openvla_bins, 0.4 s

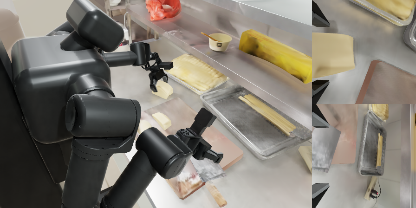R 192 149 810, 63 14 76, 62 51 -60, 107. L 36 -88 1366, 32 85 41, -56 52 -64, 107. Camera 818, 0 -78 -63

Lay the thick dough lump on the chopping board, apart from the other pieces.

128 128 128 128 128 128 255 129 130 129 128 128 128 160
